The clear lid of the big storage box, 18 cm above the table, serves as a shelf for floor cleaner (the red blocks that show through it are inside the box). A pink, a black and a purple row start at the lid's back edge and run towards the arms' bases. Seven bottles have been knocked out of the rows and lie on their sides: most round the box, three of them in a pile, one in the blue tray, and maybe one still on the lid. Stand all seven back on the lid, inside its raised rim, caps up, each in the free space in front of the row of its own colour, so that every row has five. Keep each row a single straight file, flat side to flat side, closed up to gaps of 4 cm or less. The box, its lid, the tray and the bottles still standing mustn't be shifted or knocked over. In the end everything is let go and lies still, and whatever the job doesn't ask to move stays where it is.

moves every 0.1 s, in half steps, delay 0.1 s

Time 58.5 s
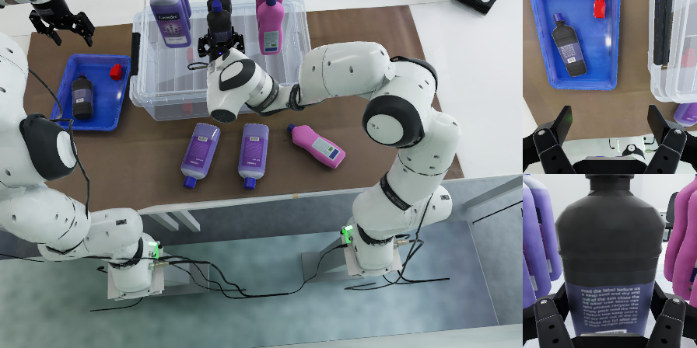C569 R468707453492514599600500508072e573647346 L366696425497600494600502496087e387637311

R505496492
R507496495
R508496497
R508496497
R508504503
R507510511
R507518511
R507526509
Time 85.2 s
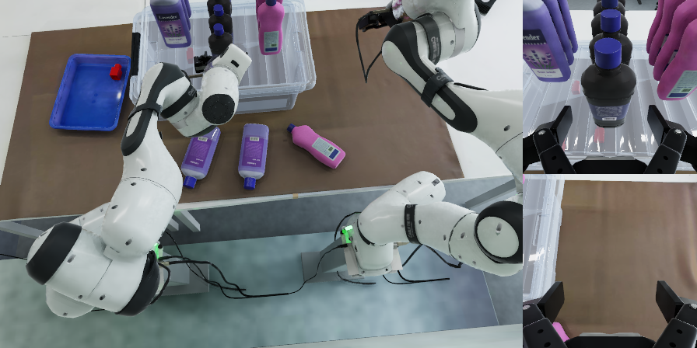C569 R582684429492587549599503512088e621644282 L472698419493553584600501508087e427650262

L522578406458512500500
L524584408458512500500
L524588408458512500500
L524588408458512502500
L524590408458512502500
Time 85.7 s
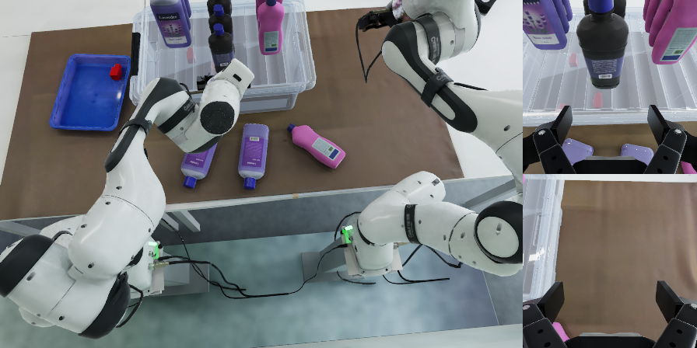C569 R582684429492587549599503512088e621644282 L475704402496566575600500506087e416647255

L526590406460514502500
L526590406460514502500
L526592406459514504500
L524590406459512504500
L524590406459512504500
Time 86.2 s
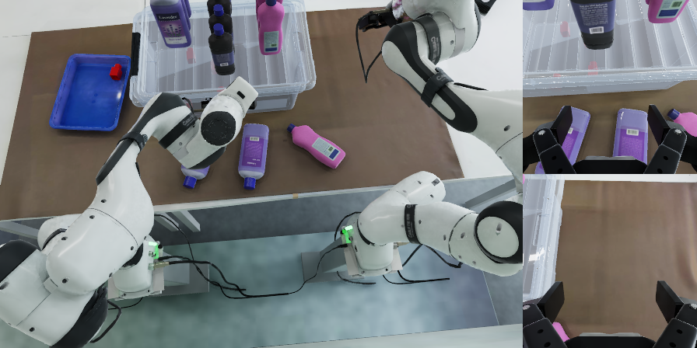C569 R582684429492587549599503512088e621644282 L479712387498576565600500502087e408647252

L524590404459514504500
L525590402459514504500
L525592402459514504500
L525592402459514504500
L525592400459514504500
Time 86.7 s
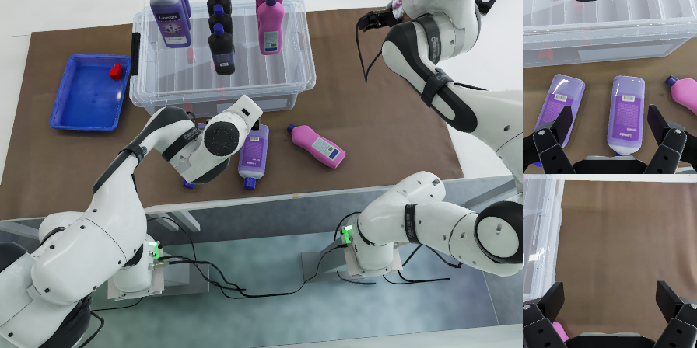C569 R582684429492587549599503512088e621644282 L482721372500584554600500500087e402646251

L525592400457514504500
L525592400457516506500
L525594400457516506500
L525596400457516506500
L523600402457514504500
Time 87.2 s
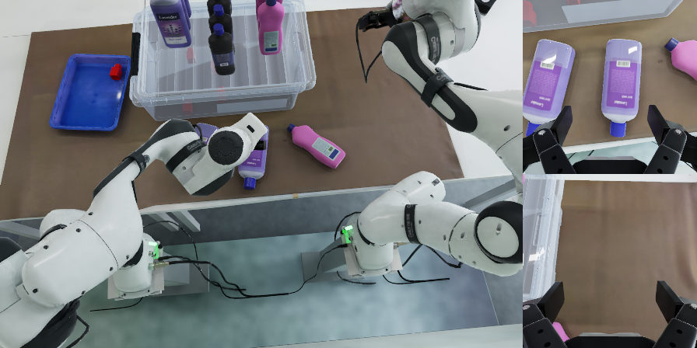C569 R582684429492587549599503512088e621644282 L486731358502591541600499496087e398645252

L523602402457516506500
L520608407461514507500
L519606415465514507500
L516594427471512506500
L517588443476510504500
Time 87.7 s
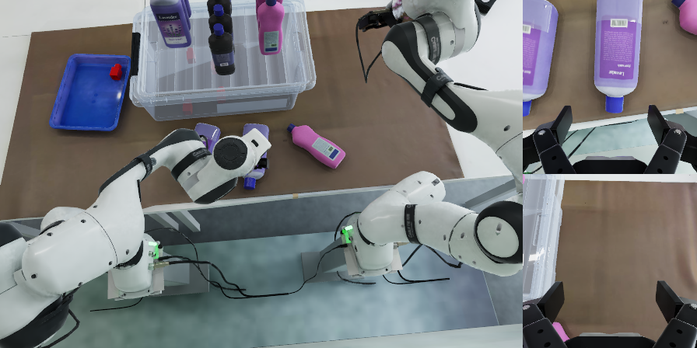C569 R582684429492587549599503512088e621644282 L488742347502596529600499493087e397642257

L516584455480510502500
L513580461484508503500
L513576465484506503500
L511568467486504503500
L511558471486504503500
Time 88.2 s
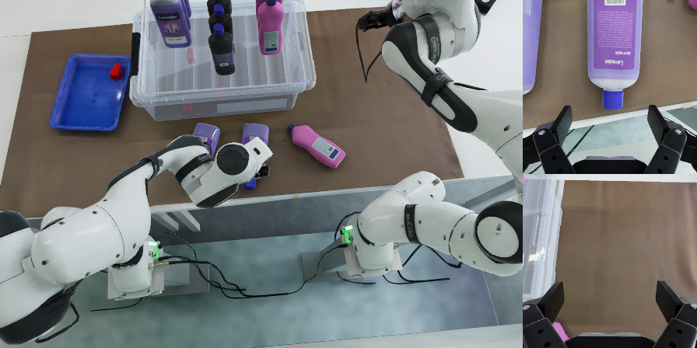C569 R582684429492587549599503512088e621644282 L489750345503596527600499491087e399641261

L510554473486504503500
L508554475486504503500
L508556475486504505500
L508558475486504505500
L510552475488504505500
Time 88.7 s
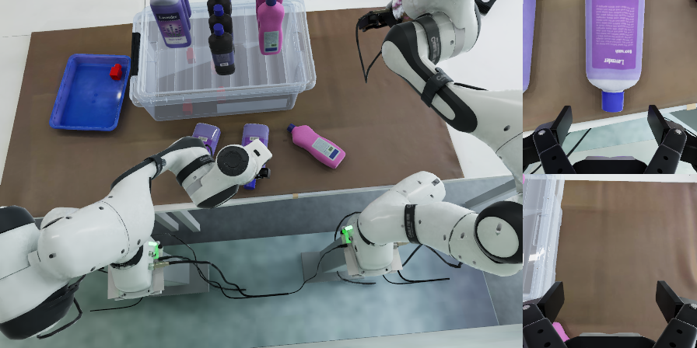C569 R582684429492587549599503512088e621644282 L489753345504597526600499491087e400640262

L510546475488504503500
L508540475488504505500
L506538474488504505500
L506536474490504505500
L506536472490504505500
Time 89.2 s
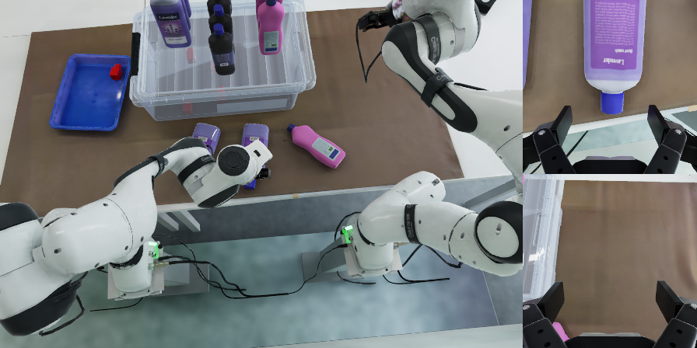C569 R582684429492587549599503512088e621644282 L489755345504597525600499491087e402640264

L506532476490504505500
L505526484492504503500
L505516492494502501500
L506508499
L506500501
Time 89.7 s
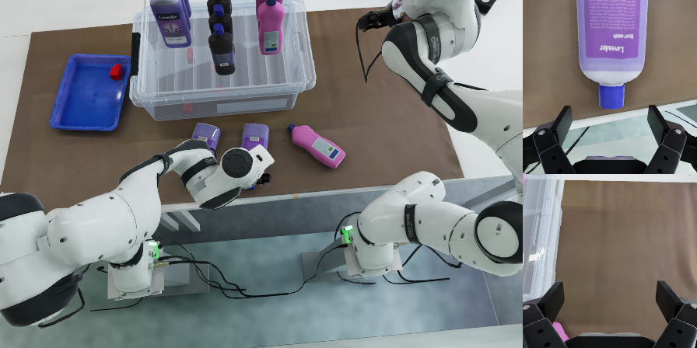C569 R582684429492587549599503512088e621644282 L489760342502598521599500489087e403639268

L504494500
L502492500
L500494500
L498496500
L496496500
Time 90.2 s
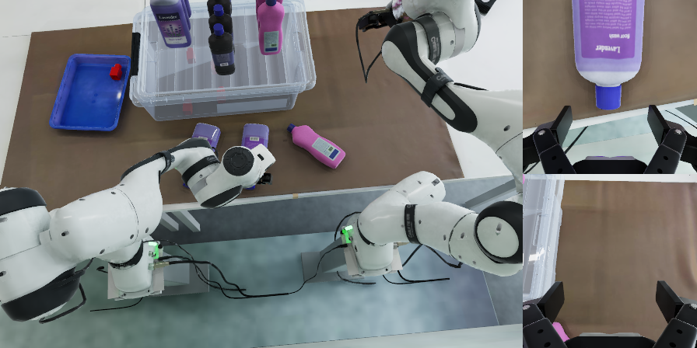C569 R582684429492587549599503512088e621644282 L490759342502598520599500489087e403638269

L494498499
L494498499
L494498499
L494498499
L494498499
L494498499
L496496500
L496496500
L496496500
L498496500
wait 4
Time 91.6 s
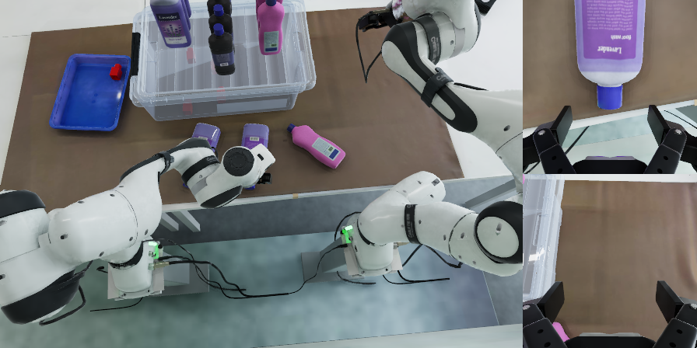C569 R582684429492587549599503512088e621644282 L490759342502598521599500489087e403639268

hold
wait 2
L498526502498500500482
L500546504498500500482
L501554506498500500484
L507558511
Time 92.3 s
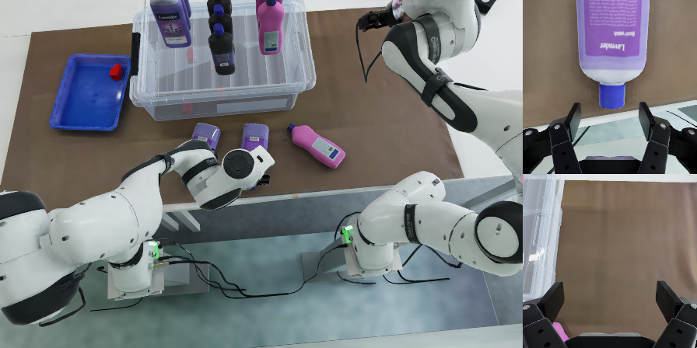C569 R582684429492587549599503512088e621644282 L488761342500597523599502490069e404639269

L513556509494502495500
L517552508492502495500
L520548506493502493500
L520542504493502493500
L520536502491502493500
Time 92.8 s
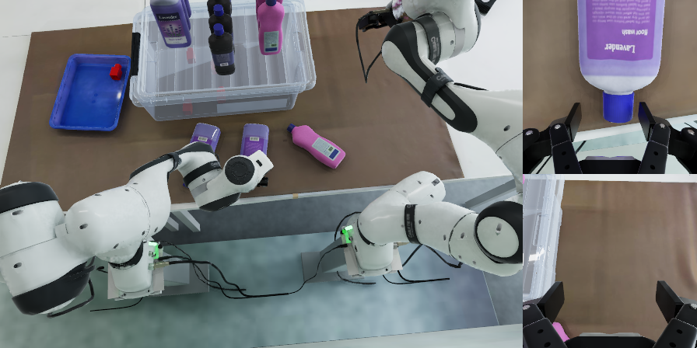C569 R582684429492587549599503512088e621644282 L487768343499597524599503490069e408638273

L520532500491502493500
L520530500493502493500
L520530500493502493500
L520524500493500493500
L520518500491500493500
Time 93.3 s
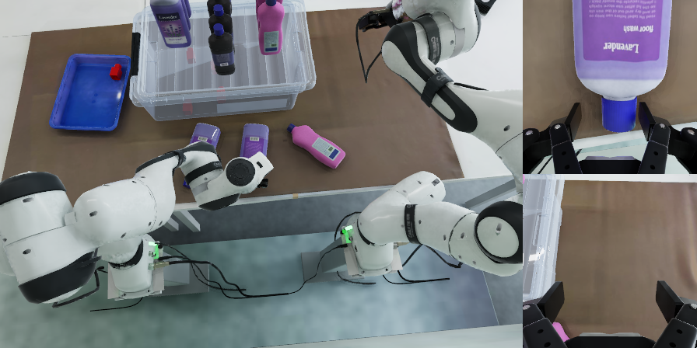C569 R582684429492587549599503512088e621644282 L487772344499597524599504490069e410638276

L522512498491502491500
L522510498493502491500
L522508498493502491500
L522508498493502493500
L518510498493502493500
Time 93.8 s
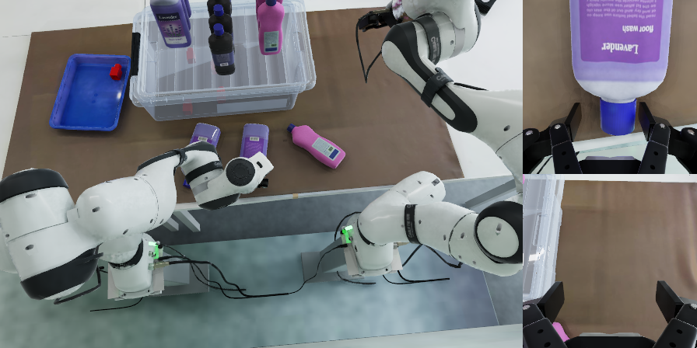C569 R582684429492587549599503512088e621644282 L488773344500597524599502490069e410638279

L514510495492500495500
L512506495494500497500
L508502497
L506496499
L504494502
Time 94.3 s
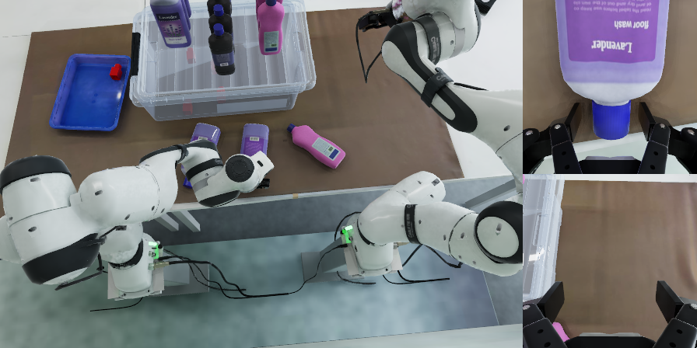C569 R582684429492587549599503512088e621644282 L490774343503598520599499489069e410637283

L498494502
L496496502
L494496503
L494496503
L494496503
L494496503
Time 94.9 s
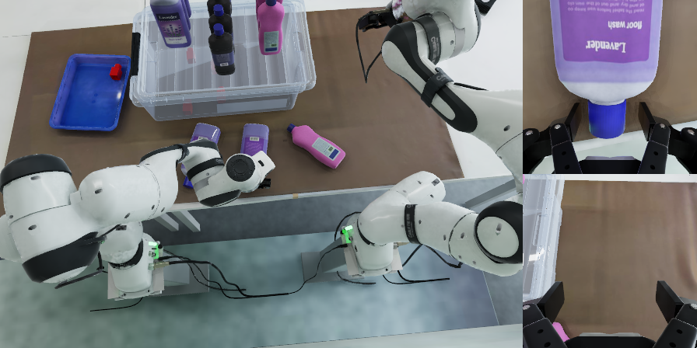C569 R582684429492587549599503512088e621644282 L491774343503598520599499489069e410637284

L496496504
L496496504
L496496504
L496496504
L498496504
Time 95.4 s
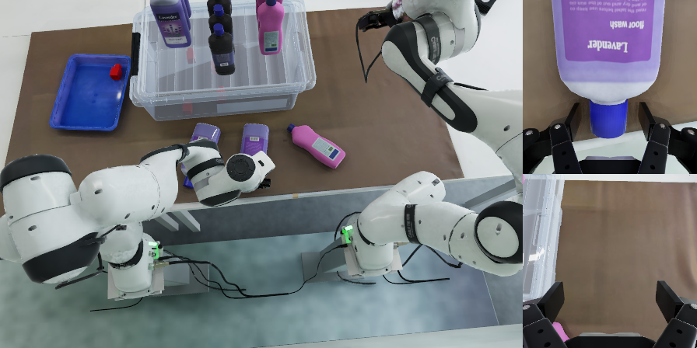C569 R582684429492587549599503512088e621644282 L490774343502598520599500489069e410637283

hold
hold
hold
L500502496
L500502496
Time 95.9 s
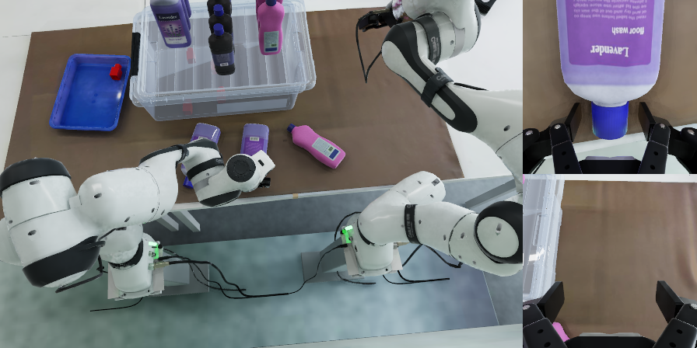C569 R582684429492587549599503512088e621644282 L490773344502598521599500489069e410637282

L500502496
L498502496
L498502498
L498502498498500500460
L498502500498500498460
L498502500498500498460
L498502500498500498460
L498502500498500498462
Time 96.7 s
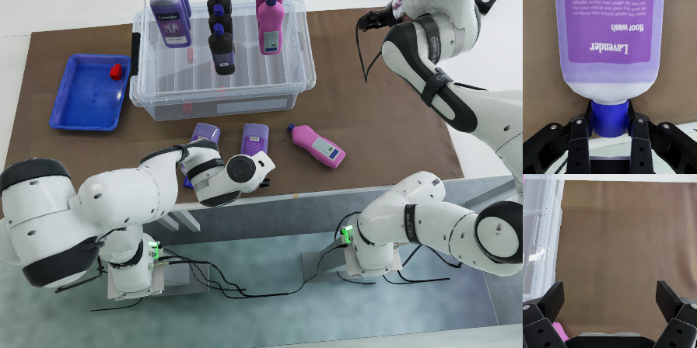C569 R582684429492587549599503512088e621644282 L490773344502598521599500489038e410637282

L500504500498500498462
L500504500498500498462
hold
hold
hold
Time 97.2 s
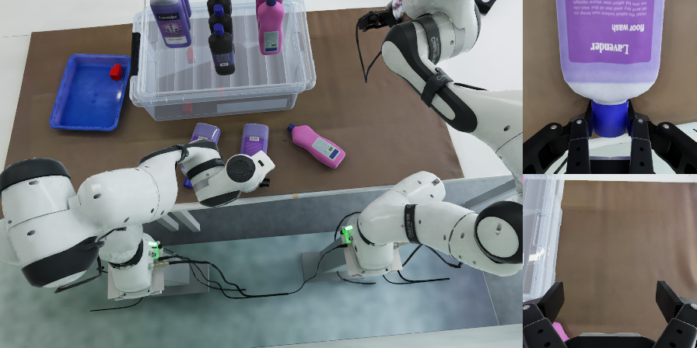C569 R582684429492587549599503512088e621644282 L490773344502598521599500490038e410637282

hold
L500484502506502501490
L499464506512502499490
L502420522528502498490
L505378539544502498490
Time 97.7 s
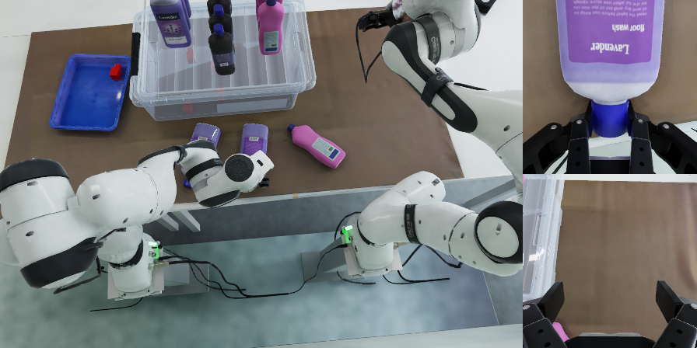C569 R582684429492587549599503512088e621644282 L490772343504598521599499490038e409638278

L509344563558502497490
L505364559552502499490
L504354569554500499490
L503358583556498499490
L505352601560498497490
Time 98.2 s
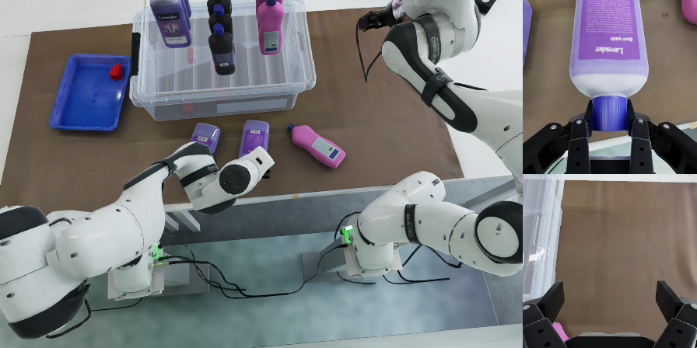C569 R582684429492587549599503512088e621644282 L491753352507589544599498489038e405642260

L505382583548498500490
L507382599552500501490
L512384612556500501490
L516394618556500501490
L516406618554498503490
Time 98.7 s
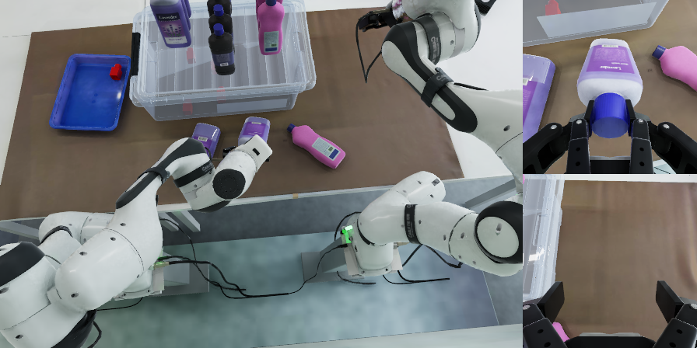C569 R582684429492587549599503512088e621644282 L492737367510576565599496488038e408649249

L516418612550498502490
L517426608548496504490
L517404600536496505490
L516380596528496506490
L510348573518496506490
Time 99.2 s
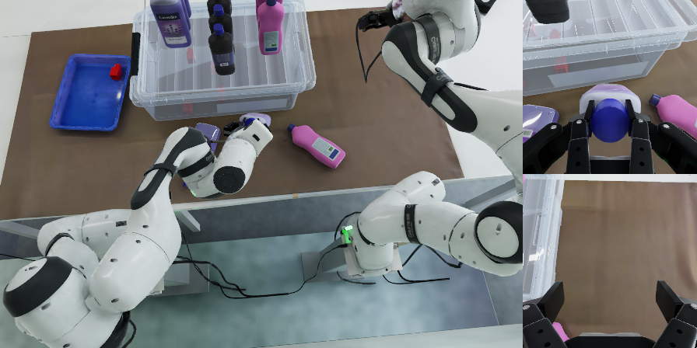C569 R582684429492587549599503512088e621644282 L493726384510562578599497489038e417654246

L512366549513498507490
L509348533511500507490
L492340521507500507490
L472324518505498507490
L475354516505500507490
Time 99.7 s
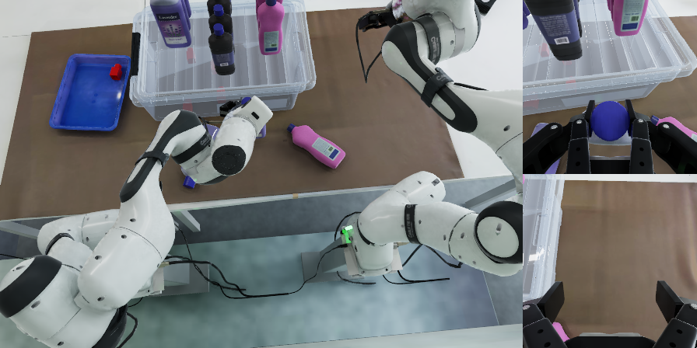C569 R582684429492587549599503512088e621644282 L490707389508561579600497492038e414652247

L458356516503498506490
L446356515503496506490
L428346524501494506490
L446366521505496507490
L438360525506496505490
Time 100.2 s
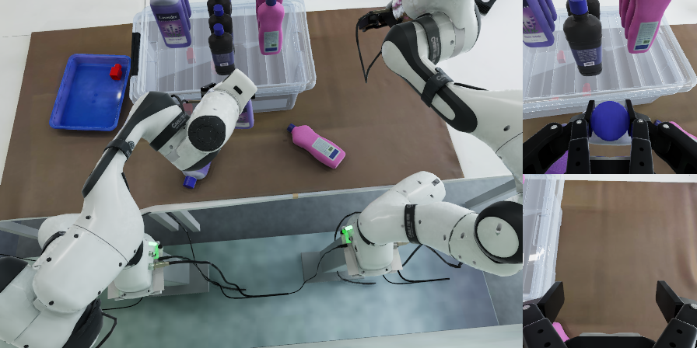C569 R582684429492587549599503512088e621644282 L478689391505565576600497495038e405649247

L435370532505496507490
L424368542505494507490
L445388533507496507490
L470412523508498505490
L493432511510500505490
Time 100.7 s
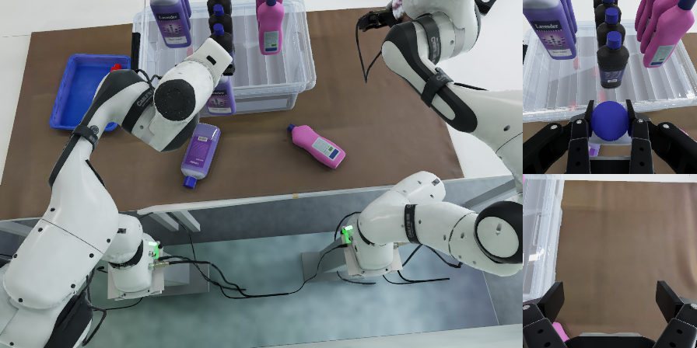C569 R582684429492587549599503512088e621644282 L466677396503567574600497499038e401648248

L503442506510500505490
L506444505510500505490
L506444505510500505490
L503448506507500507490
L499460506507500507490
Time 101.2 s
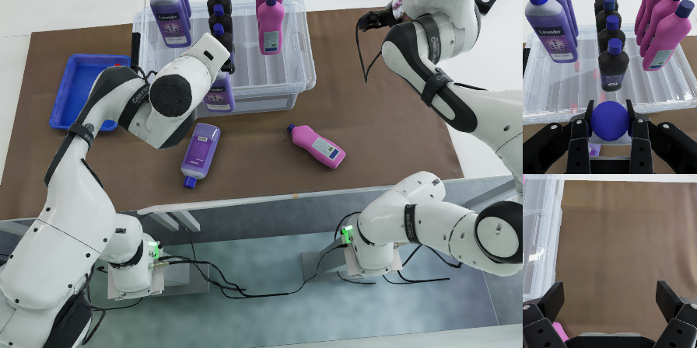C569 R582684429492587549599503512088e621644282 L468673396504566575600497497038e401647248

L493476509505498507490
L489490509504498504490
L489502507
L496506504
L500506500
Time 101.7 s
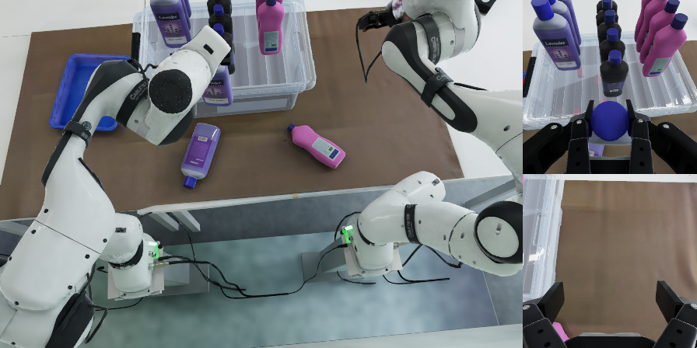C569 R582684429492587549599503512088e621644282 L467669397502564577600499498038e402647248

L502506498
L502504498
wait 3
L487496511
L474490522500498500490
L456480542498496500490
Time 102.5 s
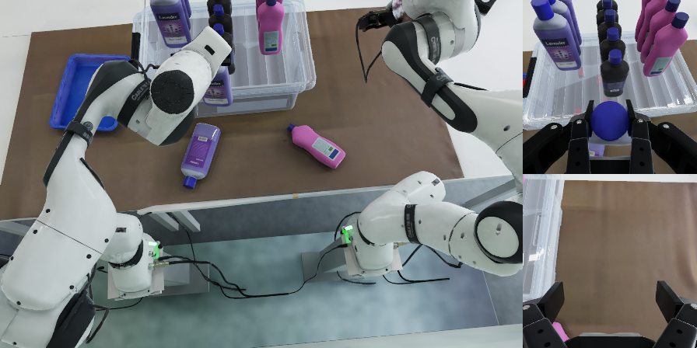C569 R582684429492587549599503512088e621644282 L466669398501564577600500499038e403647249

L441472557
L436468569496496500490
L439468577
L446470584494498497490
L452474586494500497490
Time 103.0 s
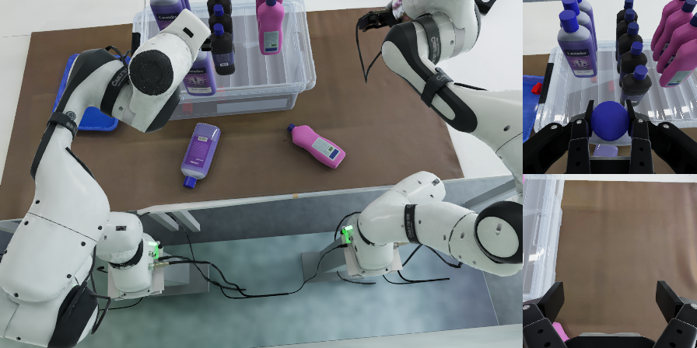C569 R582684429492587549599503512088e621644282 L452665406496564577600501504038e403646252

L456478590492500495490
L458478593492500495490
L457482597492500495490
L459484599494500497490
L461490601494500497490
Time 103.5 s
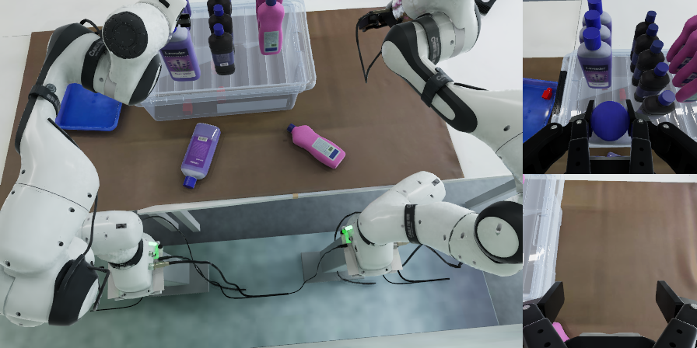C569 R582684429492587549599503512088e621644282 L440661419494566575600500508038e404642261

L463494601494500497490
L467502604494502495490
L471508604494502495490
L485508585496504496490
L497518576496504496490
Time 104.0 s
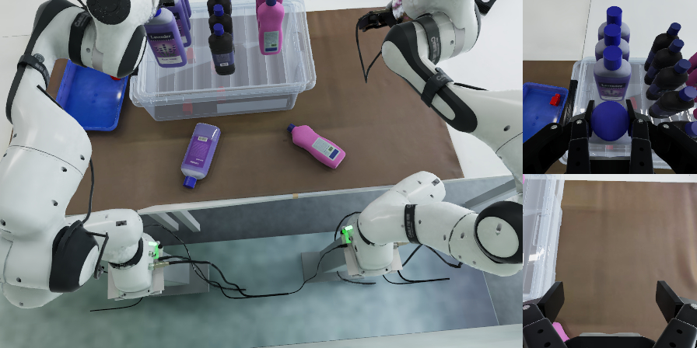C569 R582684429492587549599503512088e621644282 L429662433491568572599501512038e403638272

L506524569498506496490
L511526561498506496490
L511524555500504496490
L514522549
L518520544
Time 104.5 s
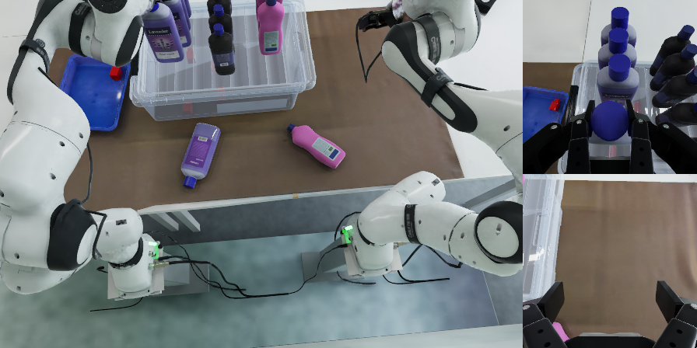C569 R582684429492587549599503512088e621644282 L427667441491569572599502511038e402636279

L521518538501504494490
L523518534501504494490
L523516532501502494490
L521518532
L521520530
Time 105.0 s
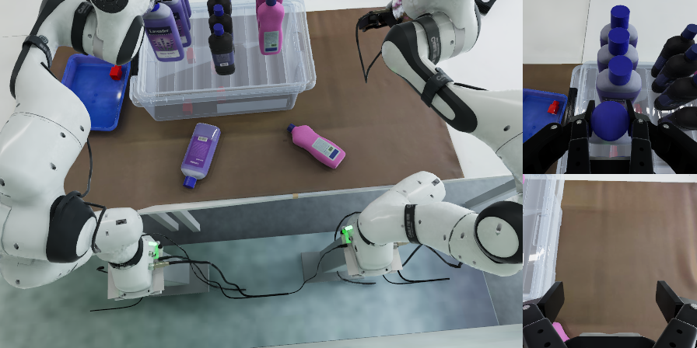C569 R582684429492587549599503512088e621644282 L427670443491569572599502510038e402636282

L522516528501502494490
L522512526501500494490
L522510522501500494490
L522506520501500494490
L522504520501500492490
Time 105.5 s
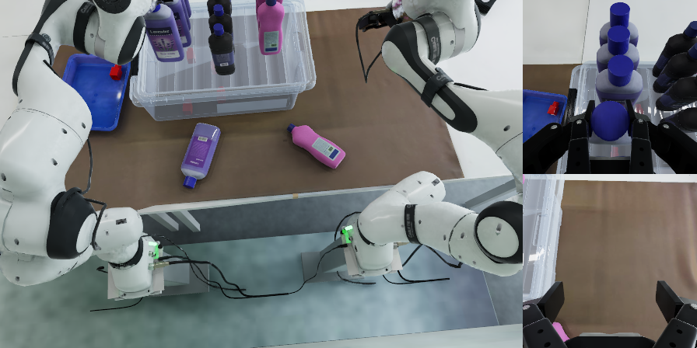C569 R582684429492587549599503512088e621644282 L427671444491569572599503510038e402636283

L522504520501500492490
L520504520501500494490
L515502515
L509500511
L501498506
